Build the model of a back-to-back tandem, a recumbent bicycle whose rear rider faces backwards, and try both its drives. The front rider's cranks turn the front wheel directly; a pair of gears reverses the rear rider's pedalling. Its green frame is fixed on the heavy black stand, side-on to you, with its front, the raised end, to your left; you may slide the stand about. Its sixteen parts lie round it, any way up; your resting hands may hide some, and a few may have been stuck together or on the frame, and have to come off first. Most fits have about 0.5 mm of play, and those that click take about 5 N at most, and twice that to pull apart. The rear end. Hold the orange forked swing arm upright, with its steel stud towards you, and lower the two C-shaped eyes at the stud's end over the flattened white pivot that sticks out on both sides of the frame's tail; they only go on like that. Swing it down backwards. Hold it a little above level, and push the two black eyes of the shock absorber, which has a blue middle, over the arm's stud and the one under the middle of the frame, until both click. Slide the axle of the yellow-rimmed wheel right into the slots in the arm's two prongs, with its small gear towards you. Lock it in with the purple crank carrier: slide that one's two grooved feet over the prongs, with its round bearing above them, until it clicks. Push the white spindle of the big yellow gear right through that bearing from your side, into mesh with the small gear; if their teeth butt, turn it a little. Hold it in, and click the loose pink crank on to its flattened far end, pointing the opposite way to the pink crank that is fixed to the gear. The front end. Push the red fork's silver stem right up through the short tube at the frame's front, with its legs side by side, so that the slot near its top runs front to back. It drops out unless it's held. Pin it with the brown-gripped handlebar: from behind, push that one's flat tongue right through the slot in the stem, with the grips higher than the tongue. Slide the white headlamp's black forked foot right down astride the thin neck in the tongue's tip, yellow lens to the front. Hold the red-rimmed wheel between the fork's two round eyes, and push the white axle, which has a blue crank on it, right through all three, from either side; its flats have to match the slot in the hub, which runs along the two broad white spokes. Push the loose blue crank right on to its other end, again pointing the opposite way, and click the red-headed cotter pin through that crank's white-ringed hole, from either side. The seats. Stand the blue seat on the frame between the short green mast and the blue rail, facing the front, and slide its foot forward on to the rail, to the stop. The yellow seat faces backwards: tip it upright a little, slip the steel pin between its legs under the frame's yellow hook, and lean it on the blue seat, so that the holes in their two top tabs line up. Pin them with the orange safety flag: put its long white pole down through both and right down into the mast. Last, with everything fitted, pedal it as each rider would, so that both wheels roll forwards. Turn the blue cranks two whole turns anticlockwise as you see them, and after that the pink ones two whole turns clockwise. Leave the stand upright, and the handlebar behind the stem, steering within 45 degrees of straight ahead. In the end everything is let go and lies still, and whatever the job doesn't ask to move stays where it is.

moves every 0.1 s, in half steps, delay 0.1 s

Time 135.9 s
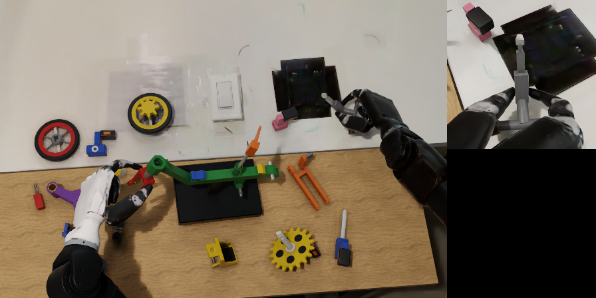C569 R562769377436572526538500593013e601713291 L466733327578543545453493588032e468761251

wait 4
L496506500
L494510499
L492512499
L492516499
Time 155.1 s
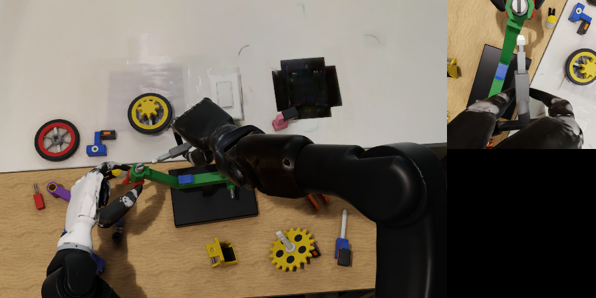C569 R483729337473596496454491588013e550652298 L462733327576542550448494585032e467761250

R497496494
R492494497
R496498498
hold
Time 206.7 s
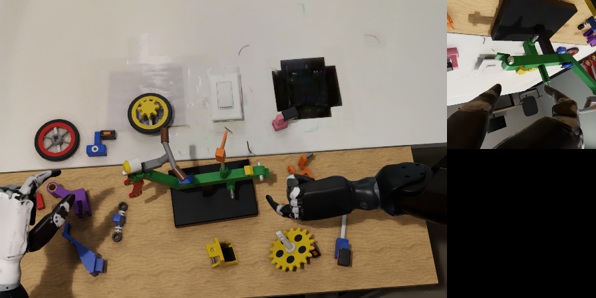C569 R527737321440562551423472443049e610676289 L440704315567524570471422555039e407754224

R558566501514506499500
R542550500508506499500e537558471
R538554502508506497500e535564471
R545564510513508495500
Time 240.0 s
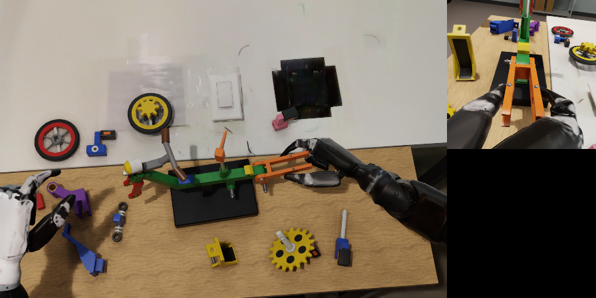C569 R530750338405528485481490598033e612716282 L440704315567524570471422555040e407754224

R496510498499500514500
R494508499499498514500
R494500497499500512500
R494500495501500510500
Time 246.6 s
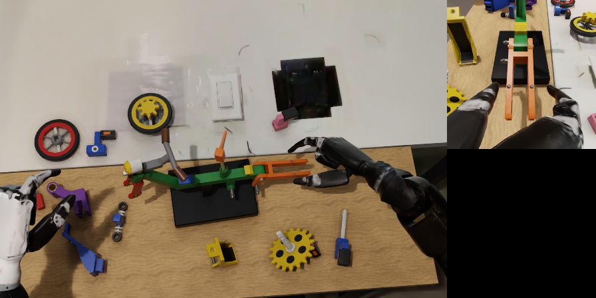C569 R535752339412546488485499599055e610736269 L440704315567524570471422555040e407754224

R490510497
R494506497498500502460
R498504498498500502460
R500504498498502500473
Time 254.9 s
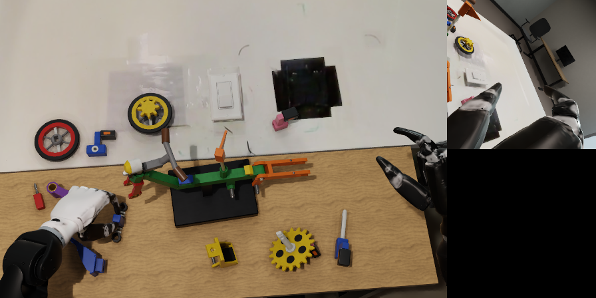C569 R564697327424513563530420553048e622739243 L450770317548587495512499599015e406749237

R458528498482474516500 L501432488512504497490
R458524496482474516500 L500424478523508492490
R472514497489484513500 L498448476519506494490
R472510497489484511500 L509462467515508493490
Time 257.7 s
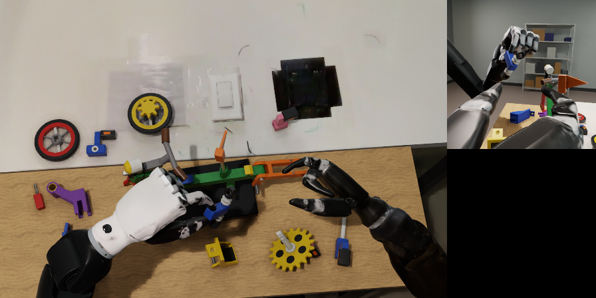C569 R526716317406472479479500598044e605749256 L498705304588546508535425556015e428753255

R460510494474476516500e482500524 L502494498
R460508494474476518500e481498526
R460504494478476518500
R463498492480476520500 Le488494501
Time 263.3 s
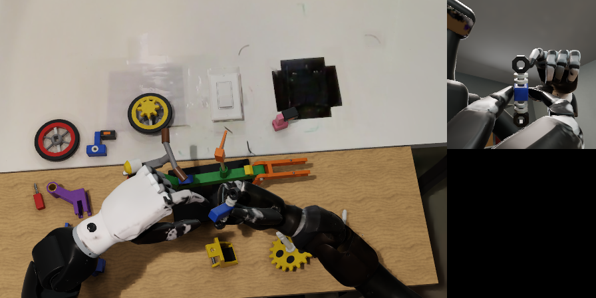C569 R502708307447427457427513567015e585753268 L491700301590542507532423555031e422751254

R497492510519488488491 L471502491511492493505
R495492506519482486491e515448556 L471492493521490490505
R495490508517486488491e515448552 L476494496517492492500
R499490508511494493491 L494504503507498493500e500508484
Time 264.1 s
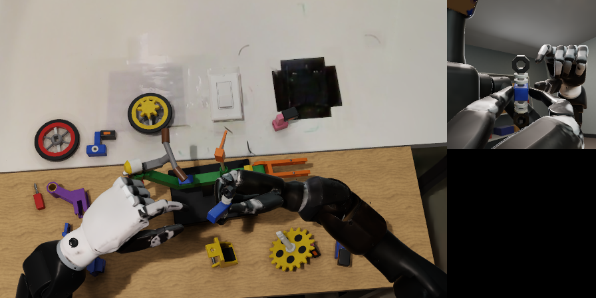C569 R501707308446438443422512561015e587743278 L487700300594532515522414546033e421755247

L513510507503502492500
L511508507501502492500e496500496
L506504503e486496497
L502508500
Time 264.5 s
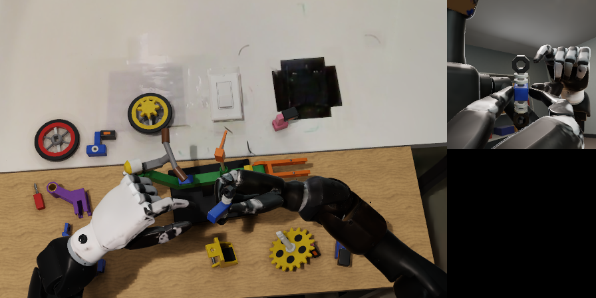C569 R501707308446438442421512561015e587743278 L489700301596525514517412544033e424756247

hold
hold
hold
L514508503
L526512504
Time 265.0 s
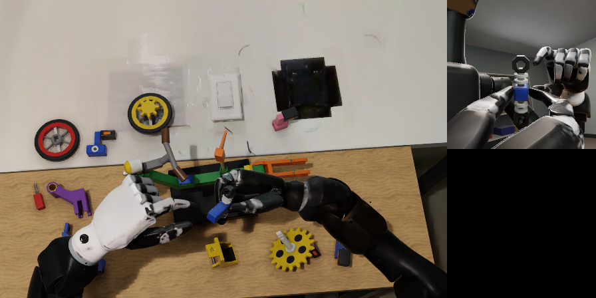C569 R501707308446438442421512561015e587743278 L490702302595527515518412544033e424756247

L530510503500500500500
L528506501e498496504
L522504500e486492505
L518506500
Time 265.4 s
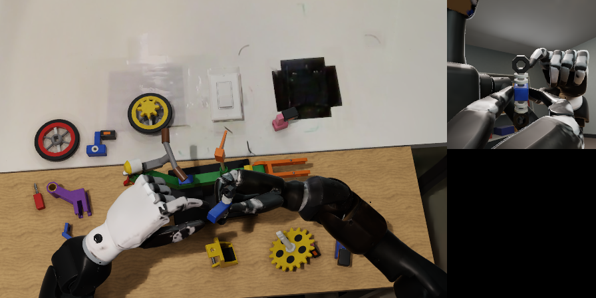C569 R501707308446438442421512561015e587743278 L495704302595526514517412544033e425757247

L514504503
L516502503
L518502502e489490507
L514500501e481486508
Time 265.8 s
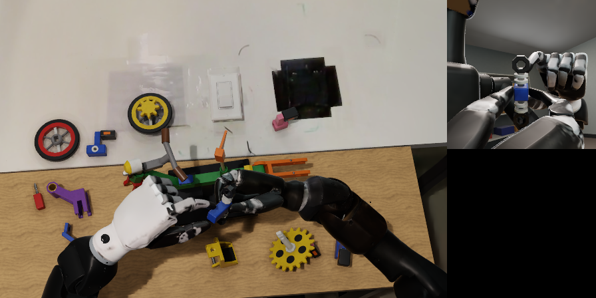C569 R501707308446438442421512561015e587743278 L497704303596525515517412544033e424756248

L508502499500500502463
L502500500500500502463
L502498500500500500490
L502498500500500500490
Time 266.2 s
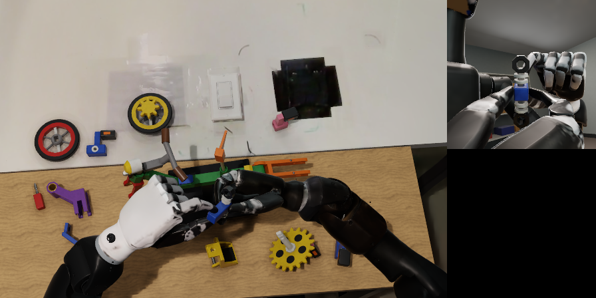C569 R501707308446438443421512561015e587743278 L498705303595526515517412544015e423755248

L502498500500500500490
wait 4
R500500500500500500529
R500500500500500500529
R500500500500500500516
R498500500500500500505
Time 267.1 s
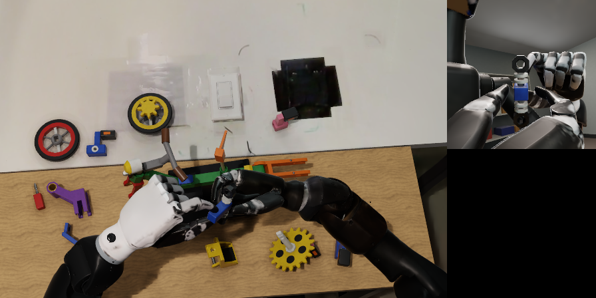C569 R501707308446438442421512561031e587743278 L498705303595526515517412544015e423755248

hold
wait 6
R511512511
R520522522
R523528528 L469498505496490498490
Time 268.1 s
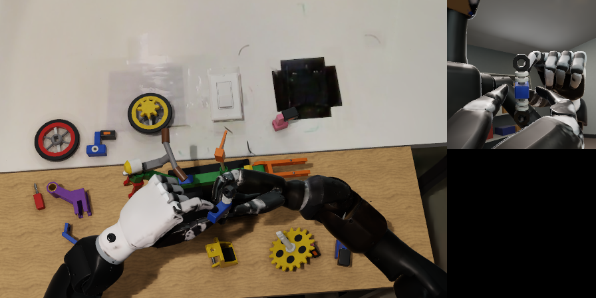C569 R502708309447438442421512560032e587743278 L498705303595526515517412544015e422755248

R523528528 L441494511492480495490e455492468
R514518517 L449496507494484495490e456490472
R505508509 L447502505492482499490
L435500508490478497490
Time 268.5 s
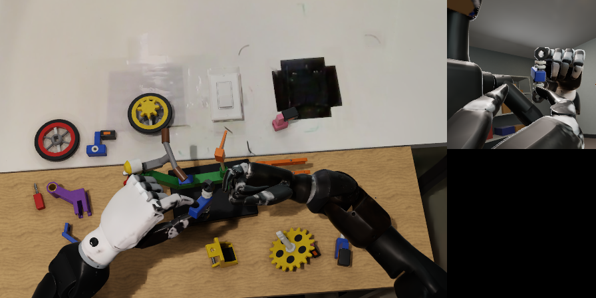C569 R506712313447438443421512560032e587743278 L490703305594525524511413548015e417753244

L431498506492476497490
L427504509490476497490
L427506509490476497490
L425508511490474497490
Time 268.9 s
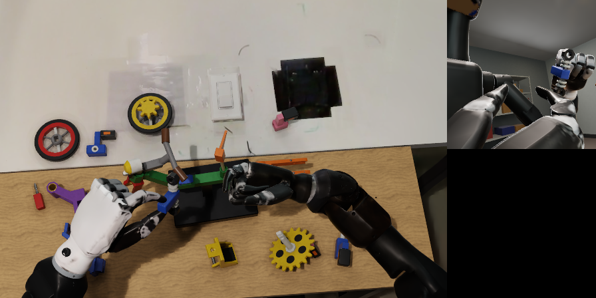C569 R506712313447438443421512560032e587743278 L478703307590524537501416554015e412753237

L425506509493476493490
L425506509493476491490
L427506511493476491490
L426504513495476493490
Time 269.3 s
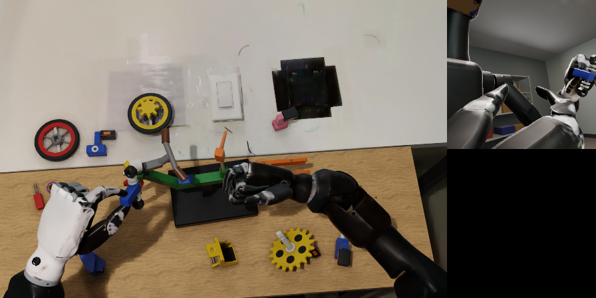C569 R506712313447438443421512560032e587743278 L462704310582523552486419558015e408753229

L430502514496476496490
L439502512496480498490
L451502509496484498490
L469502505498490500490e507506493
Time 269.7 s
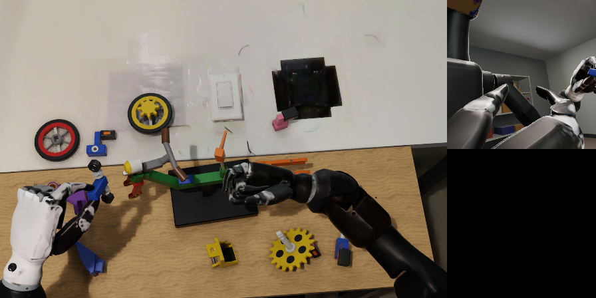C569 R506712313447438443421512560032e587743278 L451703312576522561477421557015e407753225

L475502506498492500490e508508497
L473502508498492500490
L475502508498492500490
L479504506498494500490
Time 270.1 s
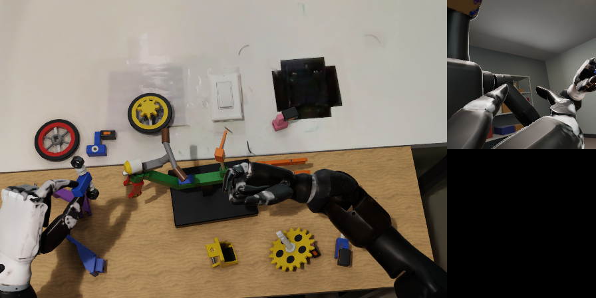C569 R506712313447438443421512560032e587743278 L446703313572522566474421556015e406753224

L482504504498494500490
L482504504
L482502504500494500490e510508501
L479502506500494500490e512510501
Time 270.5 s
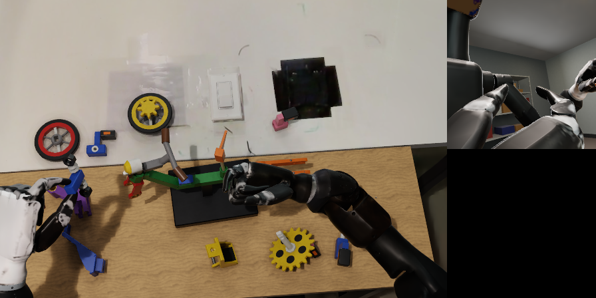C569 R506712313447438443421512560032e587743278 L442703314569523568472421555015e407753224

L486500503
L494502501
hold
hold
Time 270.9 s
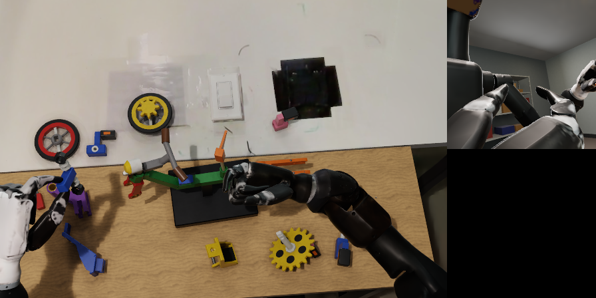C569 R506712313447438443421512560032e588743278 L441703315568523569471421554015e407754224

hold
R518512506509506489505
R533524511518512478505
R547528516523514474505
R550530519523514472500
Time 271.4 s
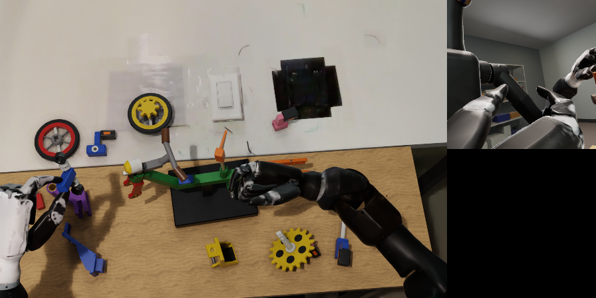C569 R509716314438448441425514565034e592740278 L440703315568523569471421555015e407754224

R550532519523514472505
R550532519521514472505
R552534519521512472506
R554538521521512472505
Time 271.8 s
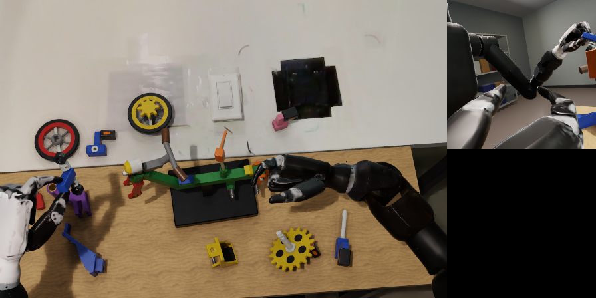C569 R520723318424474441436517575037e603734277 L440703315568523569471421555015e407754224

R556540523519512470506
R558544526517514467505
R560542528517514469507
R557544529517512471506
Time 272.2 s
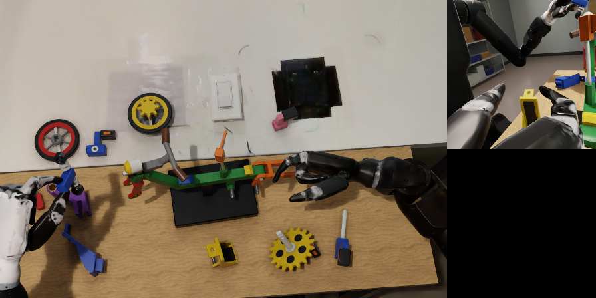C569 R530732322417499445445519582041e610728276 L440703315568523569471421555015e407754224

R538528522510508481505
R534526527510512481508
R539534538516516475507
R528524527509512485505e505500494
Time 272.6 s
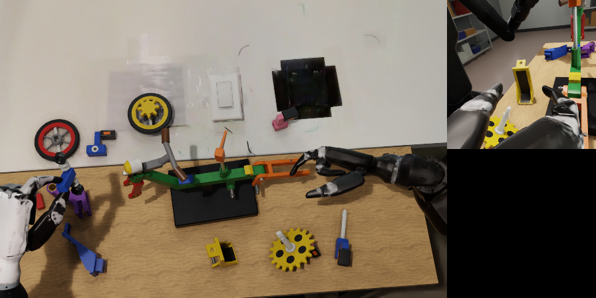C569 R538740327414518452455519587047e613725275 L440703315568523569471421555015e407754224

R521514528511514487506e505500494
R521516536516518481505
R521518536518520478500
R517514532518520478500
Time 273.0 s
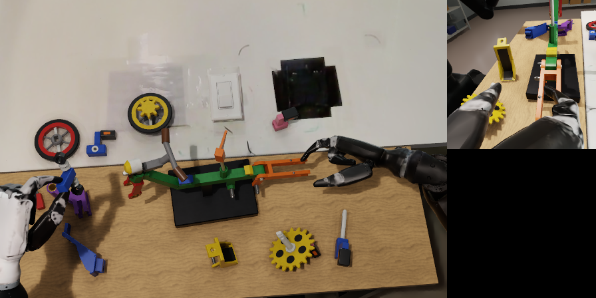C569 R542743335413534465468513594049e615723274 L440703315568523569471421555015e407754224

R509508515511512487500
R501512508511510485500
R497518512514512479500
R495510506509508485500
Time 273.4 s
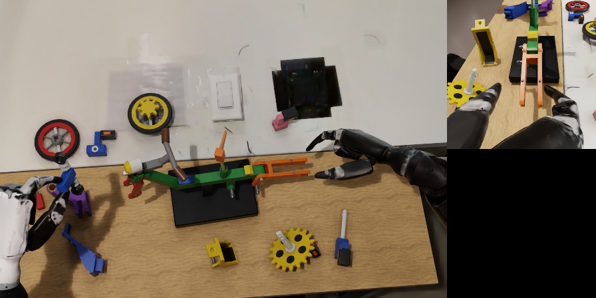C569 R543744338414546476477507597049e617722273 L440703315568523569471421555015e407754224

R492508501507504491500
R490510501507504491500
R486512499507504491500
R484510497507504493500
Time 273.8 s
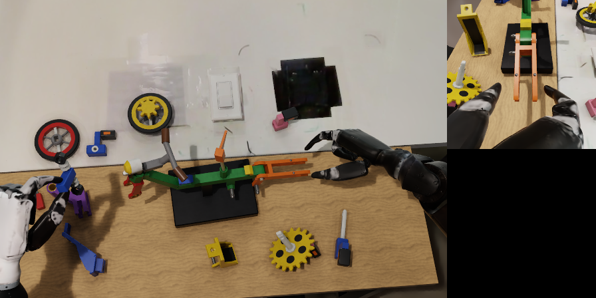C569 R542747339418554482481504598049e617721273 L440703315568523569471421555015e407754224

R484510497507504493500
R486510497507502493500
R490506497
R494502497
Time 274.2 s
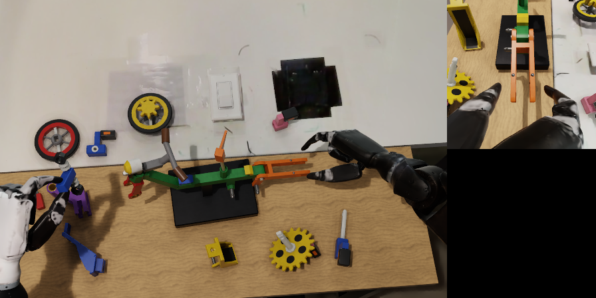C569 R541748339421560487483499599049e617721273 L440703315568523569471421555015e407754224

hold
hold
hold
hold
hold
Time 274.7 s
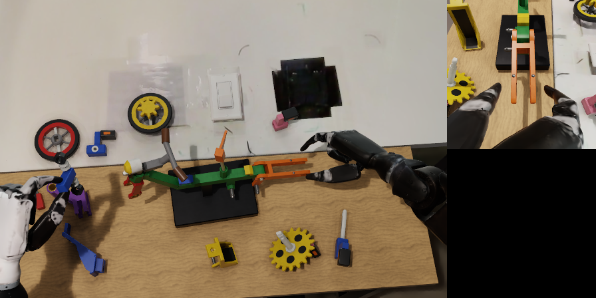C569 R540748339421560487483499599049e617722273 L440703315568523569471421555015e407754224

R486510499
R478518498
R474518496498498498500
R478514496
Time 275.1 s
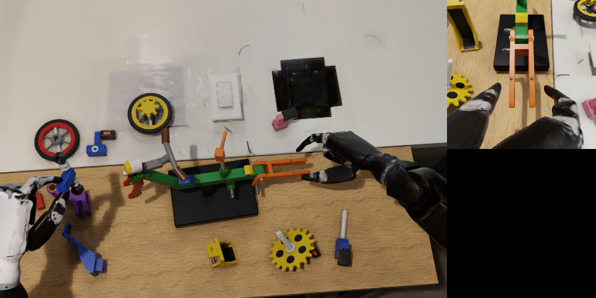C569 R538750339421560487484500599049e616723274 L440703315568523569471421555015e407754224

R482510498
R484506499
R486506499
R486508499e497494508
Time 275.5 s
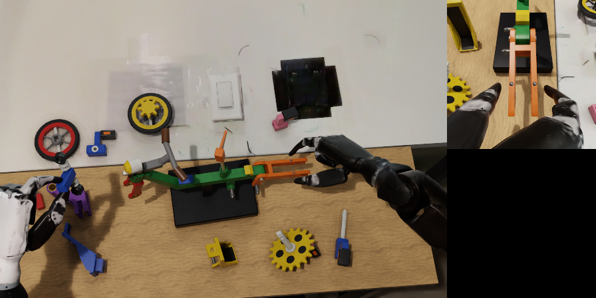C569 R535753338422561486483500599049e614724275 L440703315568523569471421555015e407754224

R486510499e497494508
R490502499
R496496502502500502460
R498496502502500502460
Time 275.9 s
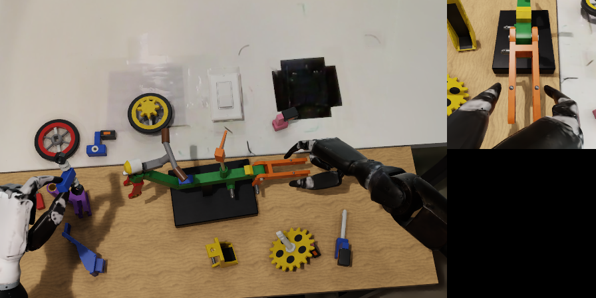C569 R533755338422561486483500599041e613724276 L440703315568523569471421555015e407754224

R498498500500500502473
R498498500500500500475
R498498500500500500475
R498498500500500502475
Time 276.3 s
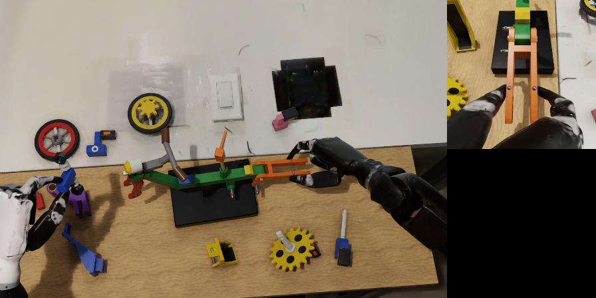C569 R533755338422561487483500599032e613724276 L440703315568523569471421555015e407754224

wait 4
R500488500500500496490
R504478500501500492490
R502466500503498490490
R500460502505498490490
R496464502505496494490
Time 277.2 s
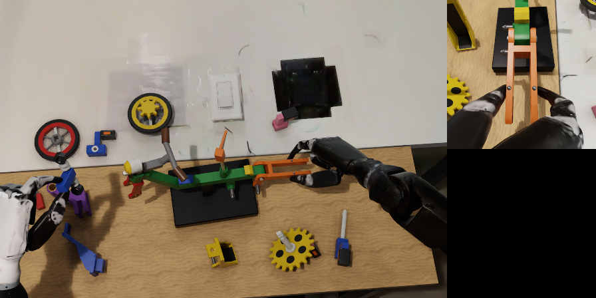C569 R533754338425565487485502599032e614722277 L440703315568523569471421555015e407754224

R494470501504496500490e505476511
R494476501e503482506
R494478499
R494478499504496502490
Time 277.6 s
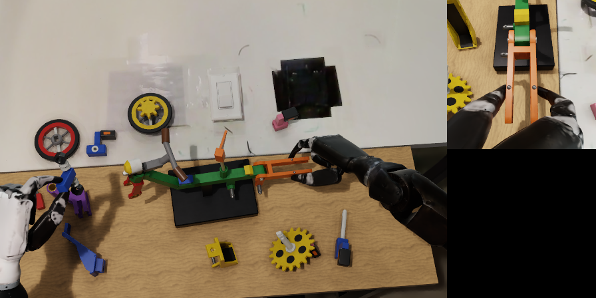C569 R534753338427567487485503599032e614719278 L440703315568523569471421555015e407754224

R494480499504496502490
R494482499
R494486499
R494488499
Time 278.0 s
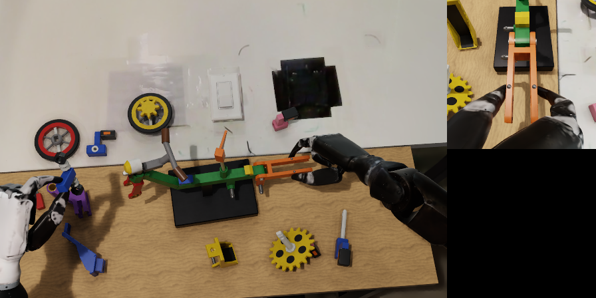C569 R534751338427567487484502599032e614718278 L440703315568523569471421555015e407754224

R496492500
R498496500
hold
hold
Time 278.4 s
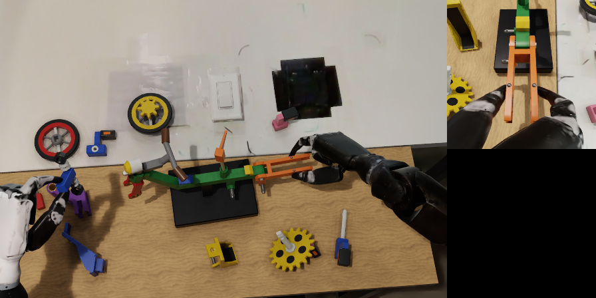C569 R534750338427567487484501599032e615718278 L440703315568523569471421555015e407754224

hold
L529498493499508510490
L556496485500518518490
L570498478504524526490
L572500479507524531490
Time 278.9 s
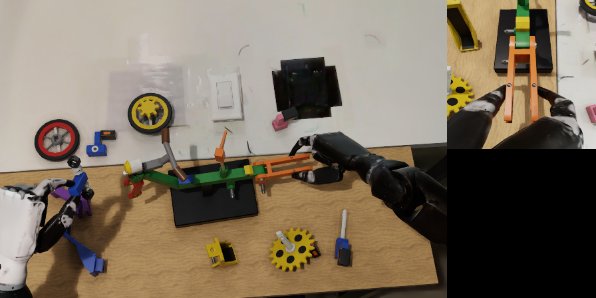C569 R534750338427567487484501599032e615718278 L447705313571528564480421557015e406753225

L568510478507522533490
L565516476507520535490
L560522478509518535490
L558524477511518535490
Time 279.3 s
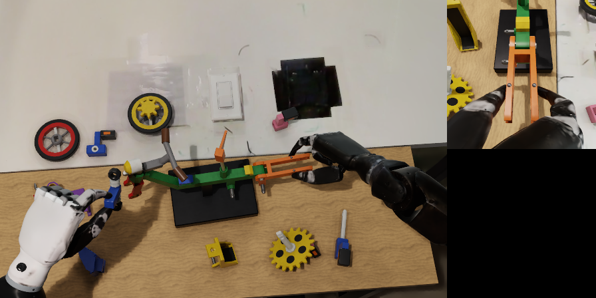C569 R534750338427567487484501599032e615718278 L460708309572542556507417555015e403750228

L556530479511518533490
L554532481511516533490
L556534483513514533490
L558534483515516532490
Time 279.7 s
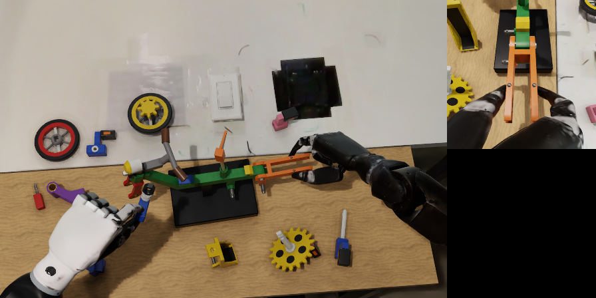C569 R534750338427567487484501599032e615718278 L470714305565555552532418547015e402748231

L562536484515518532490
L564536486515516532490e501486536
L567534488515516530490e500482542
L567536488515518530490
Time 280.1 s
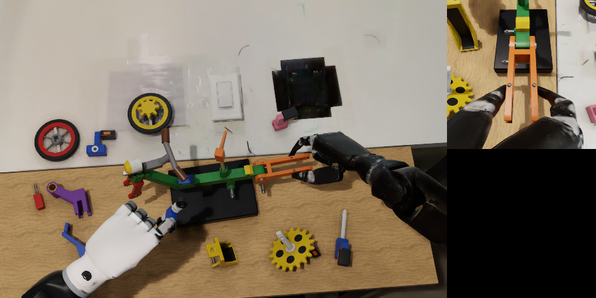C569 R534750338427567487484501599032e615718278 L483725302555566552558426533015e404747237

L545520492510512517490
L547522494510510517490
L555534497512510525490e509480549
L551526495508510519490e500472548
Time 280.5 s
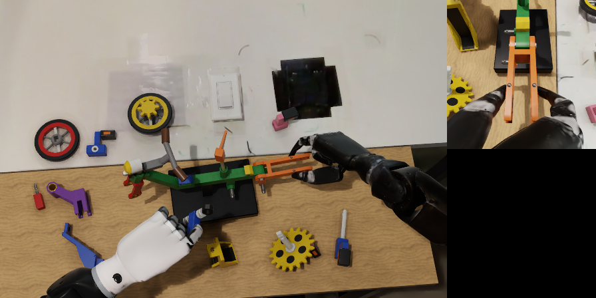C569 R534750338427567487484501599032e615718278 L493731302548569554571433523015e406746244

L546526500510508521490
L552536505512508527490
L546528500508508521490
L548530502508508521490e523478552
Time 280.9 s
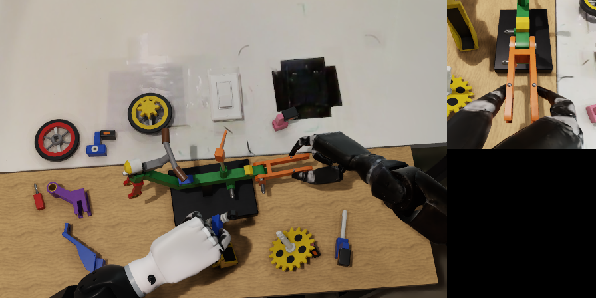C569 R534750338427567487484501599032e615718278 L500737302540572556580443517015e409743252

L549542511511504529490e528472561
L535530507508504523490
L535528507510504521490
L537542517513500529490
